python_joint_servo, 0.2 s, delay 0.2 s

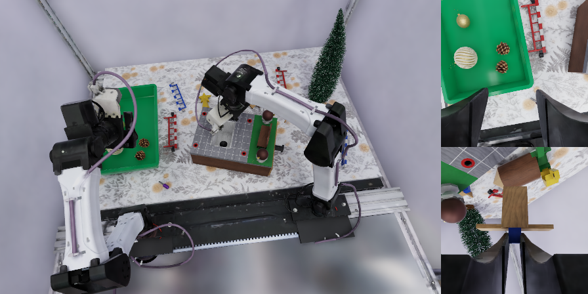R joints 47 111 109 -76 28 -83, 355 -85 213, 47 -18 -86, 73 63 27, 14. L joints 5 52 66 -58 12 10, 234 303 251, 73 -13 -67, -18 -98 0, 60. Camera -167 44 881, 46 -3 -89, -11 -99 -2
right.servo_j([0.812, 1.936, 1.906, -1.322, 0.481, -1.453])
right.gripper.move(0.014)
left.servo_j([0.084, 0.911, 1.155, -1.011, 0.203, 0.182])
left.gripper.move(0.060)

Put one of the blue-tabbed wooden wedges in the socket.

right.servo_j([0.962, 2.037, 2.048, -1.466, 0.401, -1.878])
right.gripper.move(0.000)
left.gripper.move(0.061)
